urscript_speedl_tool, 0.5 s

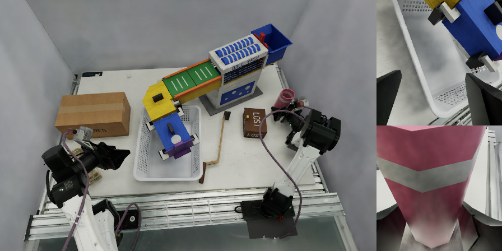R 435 886 629, -31 0 95, 95 -1 31, 61. L -256 718 327, 55 26 80, 79 -48 -39, 83. Camera 932, -1 86 51, 100 1 0

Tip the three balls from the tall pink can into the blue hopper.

speedl(in_tool([0.000, 0.000, 0.001, -0.01, 0.01, -0.01]), a=5) # right
rq_move(0) # right
speedl(in_tool([0.000, 0.000, 0.000, 0.00, 0.00, 0.00]), a=5) # left
rq_move(0) # left
